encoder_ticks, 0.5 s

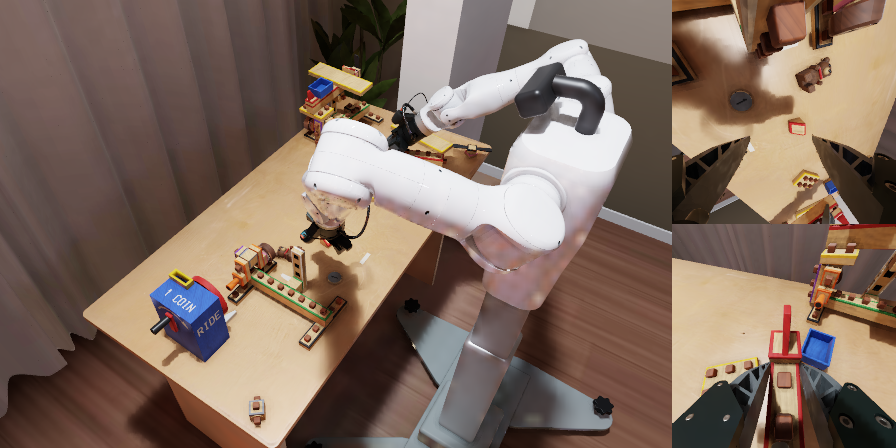R joints -27 -17 -4 -94 81 16 -2, 510 -310 86, 66 26 -70, 36 -93 -1, 31. L joints -29 -62 65 -106 123 -9 14, 423 100 101, 22 -31 -92, 93 -23 30, 75. Camera -79 816 1036, 39 -58 -71, -83 -56 0
1739,1859,2007,980,2967,2227,2025,31,1718,1346,2785,843,3452,1948,2202,75

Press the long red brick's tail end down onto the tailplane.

1660,1842,2049,896,2866,2221,2040,0,1718,1346,2785,843,3452,1948,2202,76
